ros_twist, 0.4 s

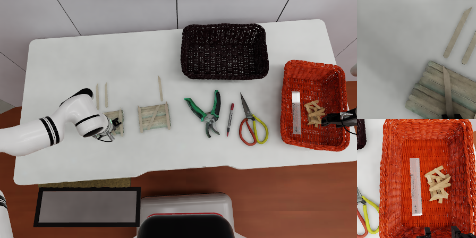R 313 -446 160, 9 -1 -100, -15 -99 0, 35. L 366 239 18, 17 12 -98, 56 -83 0, 12. Camera 146 -5 853, 28 1 -96, -5 -100 -2

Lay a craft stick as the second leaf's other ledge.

right_twist: {linear: {x: 0.000, y: 0.000, z: 0.000}, angular: {x: 0.00, y: 0.00, z: 0.00}}
right_gripper: {position: 0.034}
left_twist: {linear: {x: 0.032, y: 0.007, z: 0.050}, angular: {x: 0.01, y: 0.01, z: -0.18}}
left_gripper: {position: 0.021}
